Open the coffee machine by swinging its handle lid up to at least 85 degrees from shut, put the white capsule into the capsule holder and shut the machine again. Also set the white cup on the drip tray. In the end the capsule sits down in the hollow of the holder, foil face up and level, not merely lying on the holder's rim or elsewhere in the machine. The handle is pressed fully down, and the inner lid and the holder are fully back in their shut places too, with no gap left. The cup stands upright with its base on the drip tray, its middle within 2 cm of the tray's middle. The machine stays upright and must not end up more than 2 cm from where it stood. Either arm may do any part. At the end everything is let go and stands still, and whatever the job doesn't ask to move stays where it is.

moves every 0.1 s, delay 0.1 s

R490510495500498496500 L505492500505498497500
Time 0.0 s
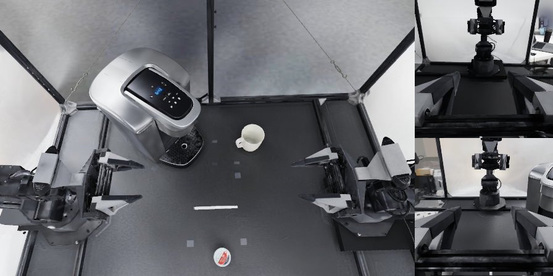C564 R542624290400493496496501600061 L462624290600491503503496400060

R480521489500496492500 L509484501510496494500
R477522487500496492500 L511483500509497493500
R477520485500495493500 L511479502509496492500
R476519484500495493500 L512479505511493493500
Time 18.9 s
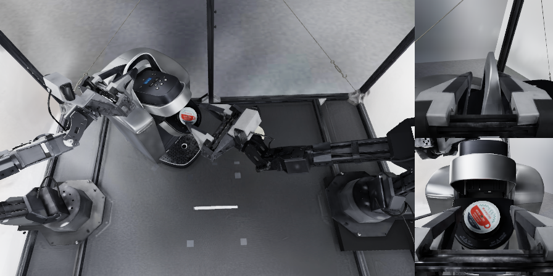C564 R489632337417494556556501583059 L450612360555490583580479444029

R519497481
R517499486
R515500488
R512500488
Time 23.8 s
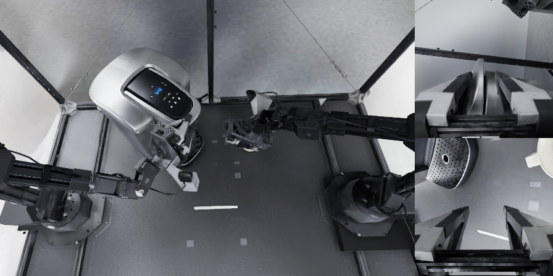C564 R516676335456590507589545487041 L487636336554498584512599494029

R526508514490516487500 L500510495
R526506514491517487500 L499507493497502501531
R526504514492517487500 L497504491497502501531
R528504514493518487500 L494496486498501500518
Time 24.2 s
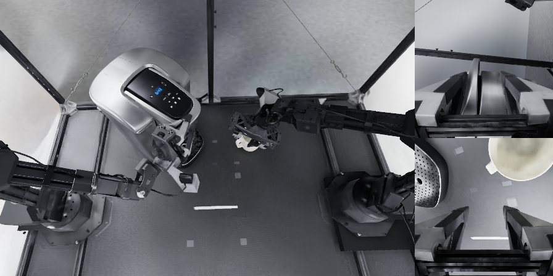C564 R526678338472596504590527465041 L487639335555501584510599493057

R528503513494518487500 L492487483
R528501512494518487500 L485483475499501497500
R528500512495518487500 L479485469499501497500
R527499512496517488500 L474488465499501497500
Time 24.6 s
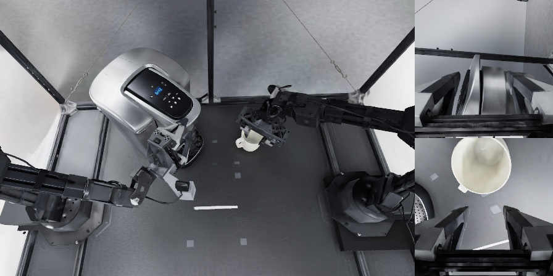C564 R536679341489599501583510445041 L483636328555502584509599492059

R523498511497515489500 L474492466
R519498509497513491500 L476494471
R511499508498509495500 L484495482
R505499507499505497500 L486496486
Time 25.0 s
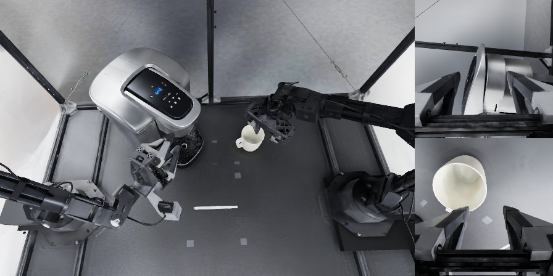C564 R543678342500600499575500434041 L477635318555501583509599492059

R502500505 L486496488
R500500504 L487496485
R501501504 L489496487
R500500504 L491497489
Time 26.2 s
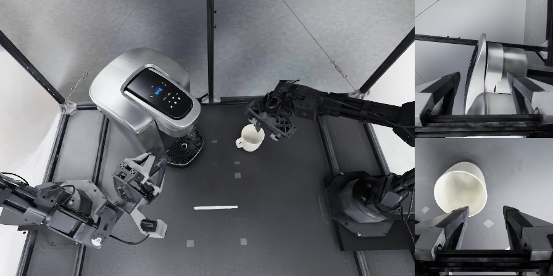C564 R543678344501600499573499432041 L470634310554501584510599492059

L498498498
L499498497
L499498498
L499498499
hold
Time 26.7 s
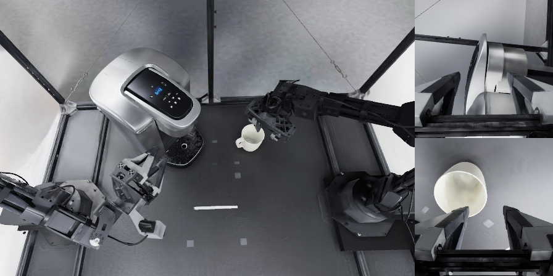C564 R543678344501600499573499432041 L469634310555501583510599492059

hold
hold
R500511500500500501493
R499522500500500501493
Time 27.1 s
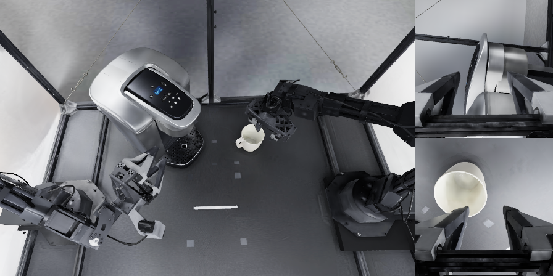C564 R542678344500600500573500432038 L469634310555501583511599492059

R501531499
R503533497
R503524497
R503520497
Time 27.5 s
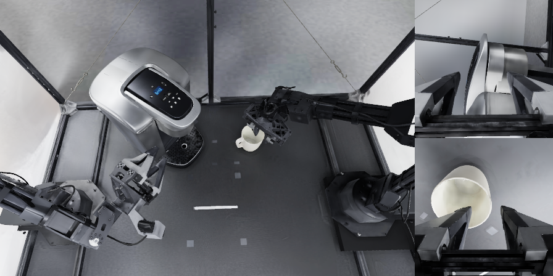C564 R541687345499600500573500432035 L469634310555501583511599492059

R504519497
R504515497
R505511497
R504509497
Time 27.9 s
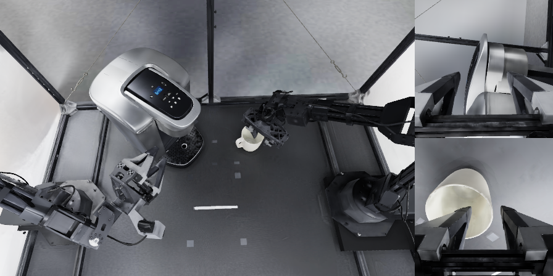C564 R541691345499600500573500432035 L469634310555501583511599492059

R504507497
R504505497
R505504497
R505504497
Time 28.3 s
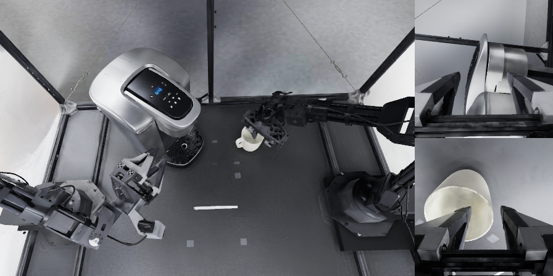C564 R542692344500600500573500432035 L469634310555501583511599492059

R503503497500500500465
R502502499500500500465
R501501499500500500479
R500499500500500500494
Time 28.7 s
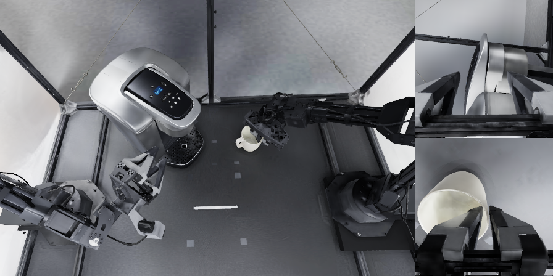C564 R542693344500600499573499432007 L469634310555501583511599492059

R500499500500500500494
R500499500500500500494
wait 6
R500496500
R500494500
R499488500
R499484501
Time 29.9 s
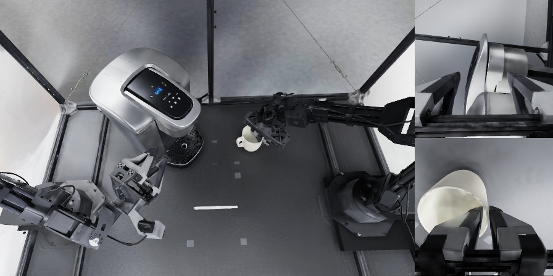C564 R543692343501600499573498432005 L469634310555501583511599492059

R497486502501482501495
R495489503501465503495
R495493503501456503495
R495494503501455502495
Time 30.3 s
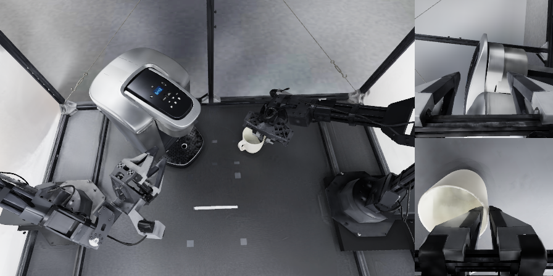C564 R544690343502600498593498462005 L469634310555501583511599492059

R495494503501455502495
R495494503501455502495
R496495502501454502495
R496495502501454502495
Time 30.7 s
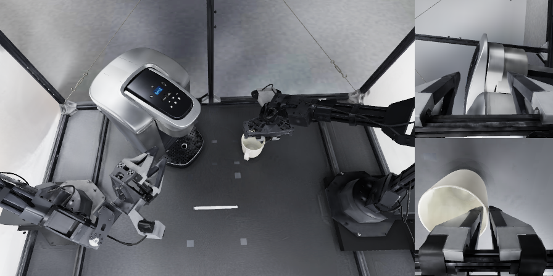C564 R544690343502600498598498521005 L469634310555501583511599492059

R495495502501471502495
R496495502501489502495
R496495502501498502495
R496495502
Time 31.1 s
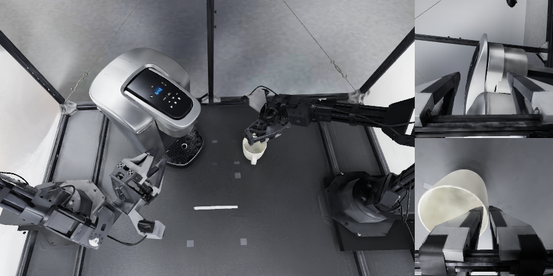C564 R544690343502600498590499544005 L469634310555501583511599492059

R496495502
R496495502
R496495502
R497497501
R497497501
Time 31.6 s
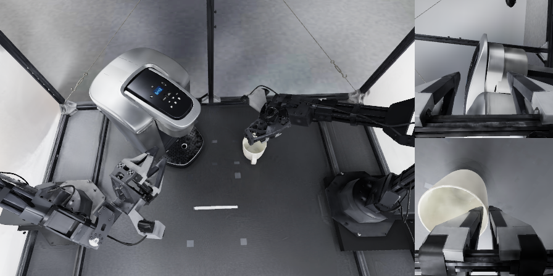C564 R543689344501600499590500544005 L469634310555501583511599492059

R498499501
R498498501
hold
hold
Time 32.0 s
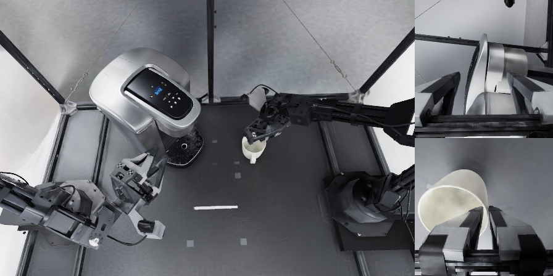C564 R543689344500600499590500544005 L469634310555501583511599492059

hold
R500504501
R500508501
R500510500
R502513498
R504514497
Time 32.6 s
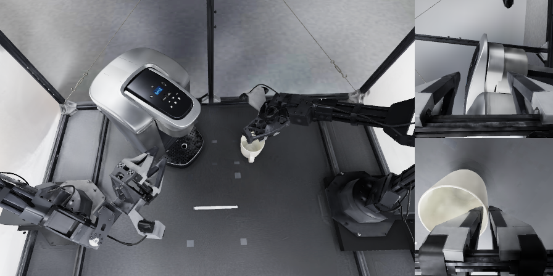C564 R541689345498600501590502544005 L469634310555501583511599492059

R505514496499500497495
R506512495499500497495
R506512495498500497495
R507511495498500497527
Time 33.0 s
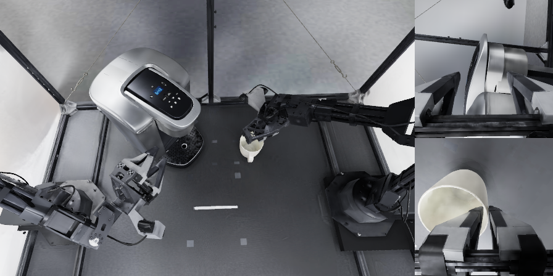C564 R541690345498600501590502544005 L469634310555501583511599492059

R506510495498500497527
R507511494498500497520
R506510495498500497505
R505508496498500497500
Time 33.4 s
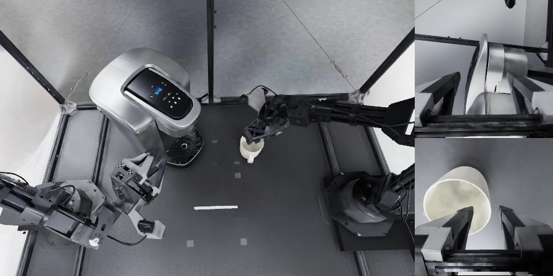C564 R542691345499600501590501544031 L469634310555501583511599492059

R503505497
R502503498
R501501499
hold
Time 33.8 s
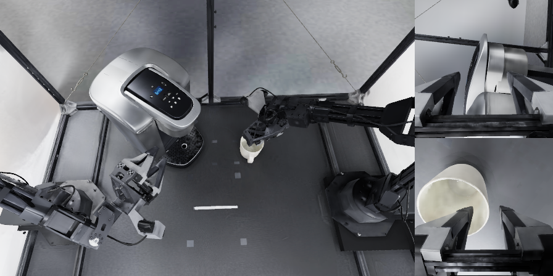C564 R543692344500600499590500544031 L469634310555501583511599492059

R500498500
R499496499
R499487500
R498480501
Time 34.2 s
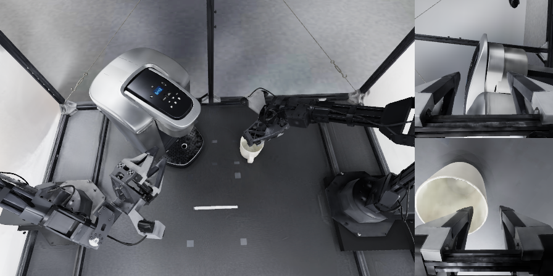C564 R544692343502600498590499544031 L469634310555501583511599492059

R496469503
R494461503502500503500
R496460502503501502500
R498462501503502501500
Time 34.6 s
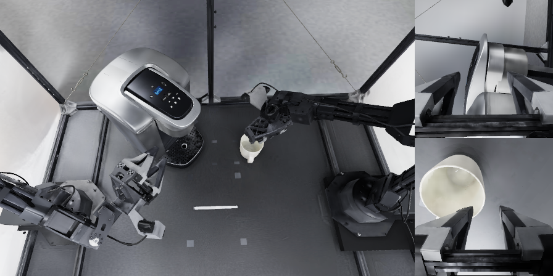C564 R545684343503600498590498543031 L469634310555501583511599492059

R504472497504504498509
R508480494506506495509
R514490492508509491505
R519497489510510489500
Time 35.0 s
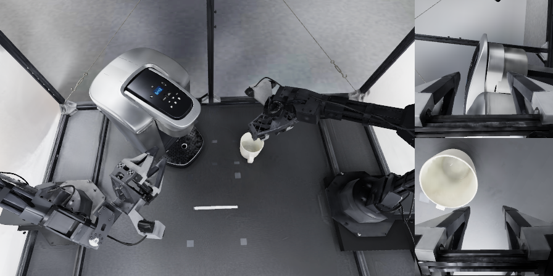C564 R548678342511599503593489535039 L469634310555501583511599492059

R523500489512510488500
R525500491514510488500
R524498494516510489500
R524497495517510490500
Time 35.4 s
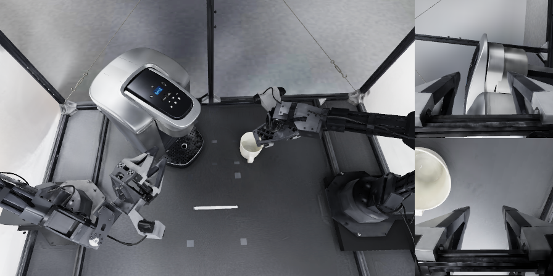C564 R557679339527595516594471517039 L469634310555501583511599492059

R523495497518509492500
R522494499519508493500
R518494499520507494500
R513494500520505495500
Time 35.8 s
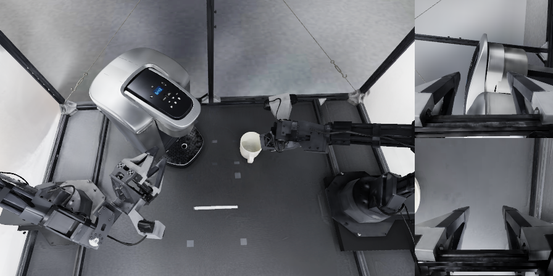C564 R564679338538587532592461496039 L469634310555501583511599492059

R502495499521502496500
R494496498522500496500
R484499494522496497500
R479502491522494498500
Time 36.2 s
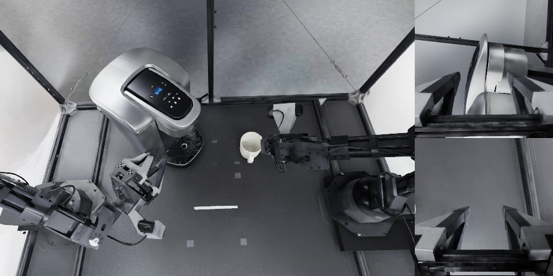C564 R563678337541575552591462483039 L469634310555501583511599492059

R475502488522493500500
R474501488522492501500
R473500486521491503500
R471499485521490506500
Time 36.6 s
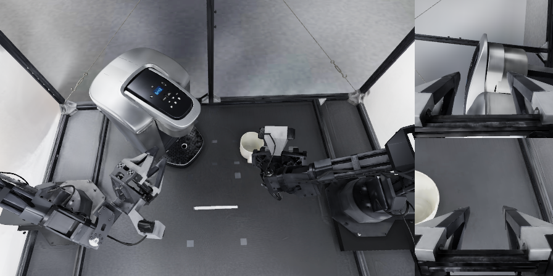C564 R555679332535560573593469481039 L469634310555501583511599492059

R469499482520489508500
R469498480518488509500
R471498479516488509500
R474497480514490509500
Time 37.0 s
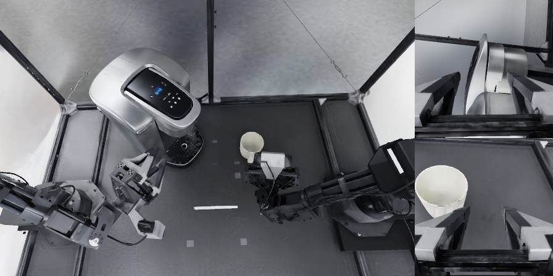C564 R545680325518545587598483488039 L469634310555501583511599492059

R478497483511492508500
R486497490507494505500
R489497492505495504500
R490497492505496504500
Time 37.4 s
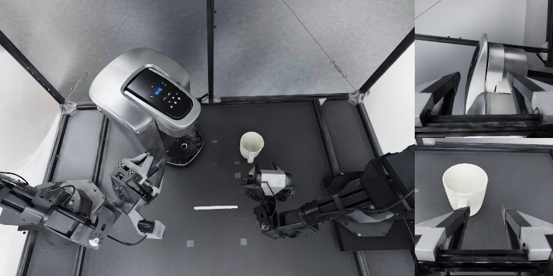C564 R540680321509538592599491494039 L469634310555501583511599492059

R490497490505496504500
R490497491505496504500
R490497492504496504500
R491497492504496504500
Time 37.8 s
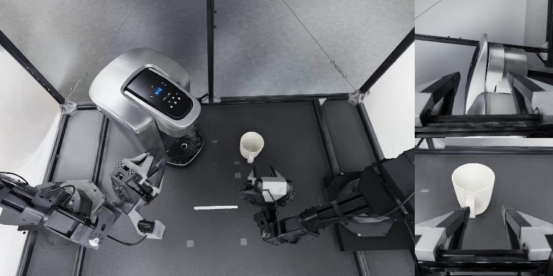C564 R538680318503534594600495498039 L469634310555501583511599492059

R491497492504496504500
R492497492504496503500
R494497495503498502500
R495497497
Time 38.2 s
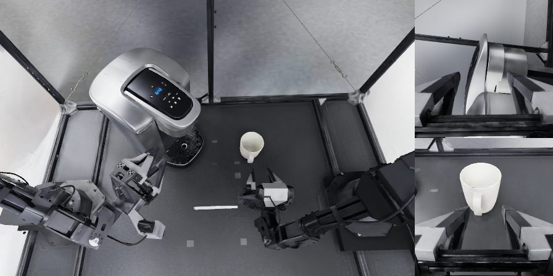C564 R536680316499532595600498502039 L469634310555501583511599492059

R497496499
R497497499
R497496499
R497496499
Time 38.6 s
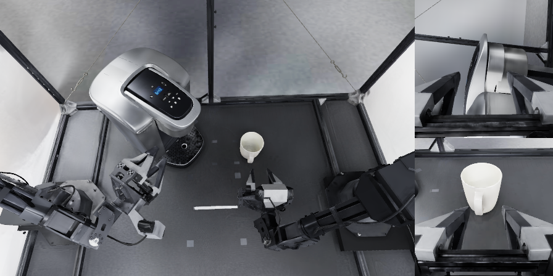C564 R536680316499531595600499502039 L469634310555501583511599492059

R498498499
R498498499
hold
hold
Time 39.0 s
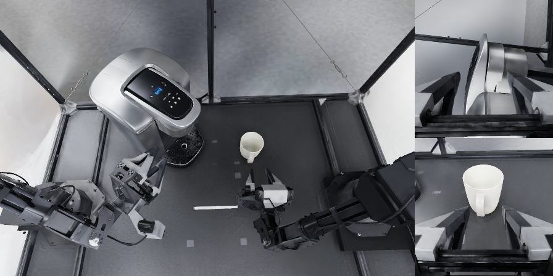C564 R536679315498530595600500502039 L469634310555501583511599492059

hold
R497512506500502500500
R494524512499505500500
R494531519499506500500
R495531523499507500500
R497526523500506499500
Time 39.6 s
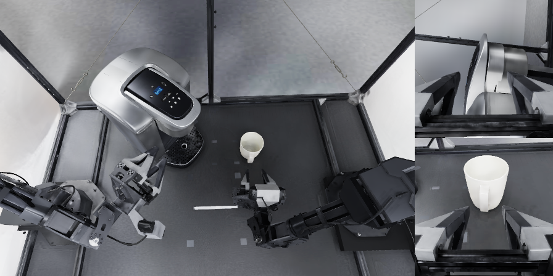C564 R533688319503531595600500497039 L469634310555501583511599492059

R498520523499505499500
R500513522499503500500
R502507523
R503503520
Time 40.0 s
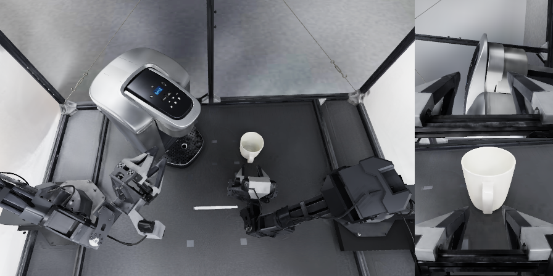C564 R531694326506531595600500494039 L469634310555501583511599492059

R505502516
R506502512
R506501508
R506501506500501499461
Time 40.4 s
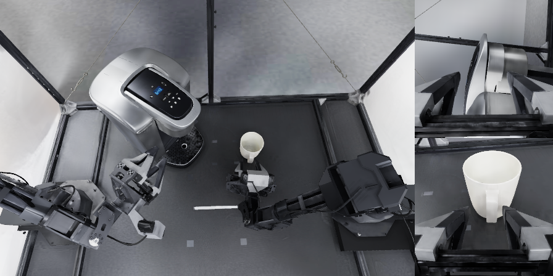C564 R531694329506531595600501494039 L469634310555501583511599492059

R506501505500501498461
R506501504500501498475
R506501504500502498485
R506501504500502498485
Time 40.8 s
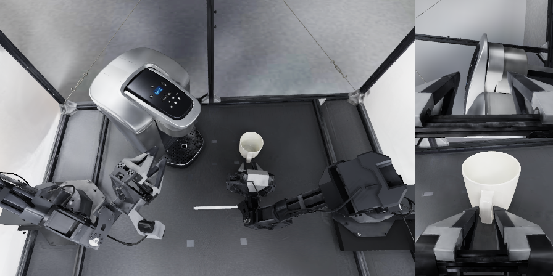C564 R531694329506531595600501494016 L469634310555501583511599492059

R506501503500501499485
R504501503
R503501502
R502501501
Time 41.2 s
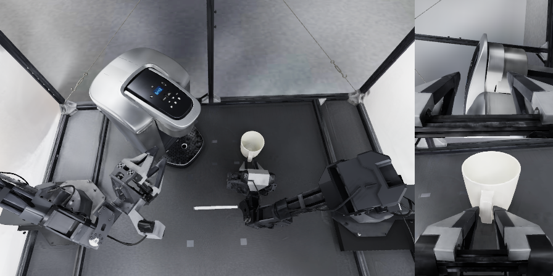C564 R532694330506531595600500494016 L469634310555501583511599492059

R502501501
R502501501
hold
R501496501
R500492500
R499481500
R498471499
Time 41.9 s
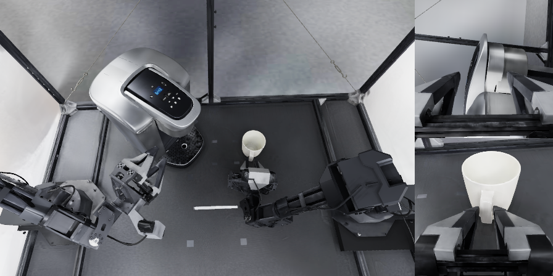C564 R533693331508532595600498492016 L469634310555501583511599492059

R496460498
R496455498
R496466498
R496481498
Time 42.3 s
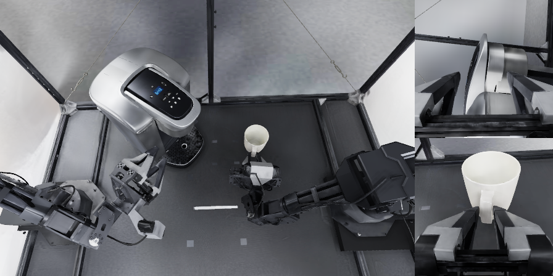C564 R534682331508532594600498492016 L469634310555501583511599492059

R496491497
R495492497
R495492497
R495492497
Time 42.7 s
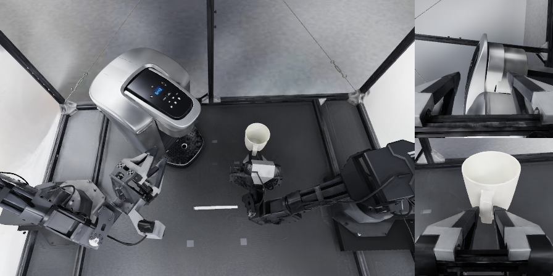C564 R534681331509532594600498491016 L469634310555501583511599492059

R496494498
R496496498
R497498498
R497498498
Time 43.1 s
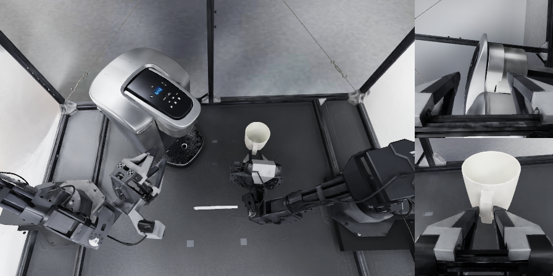C564 R533680331508531595600499492016 L469634310555501583511599492059

R497499498
R498499499
hold
hold
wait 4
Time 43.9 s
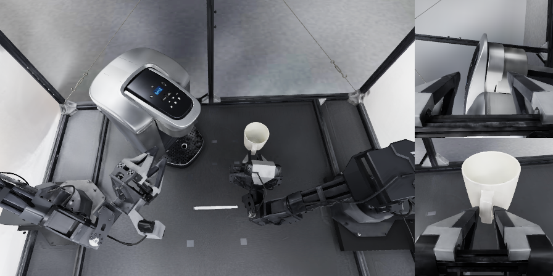C564 R533679331507531595600500492016 L469634310555501583511599492059

R485500501500496500490
R469501503500491499490
R467503503500490499490
R465506504500488499490
R462505506500488499490
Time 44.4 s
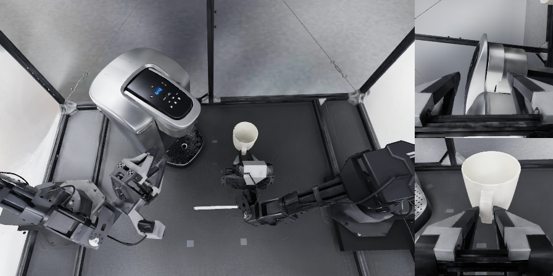C564 R522678330495531595600500505016 L469634310555501583511599492059

R466506506500489499490
R466506508500490499490
R463505508500489499490
R470505507500491499490
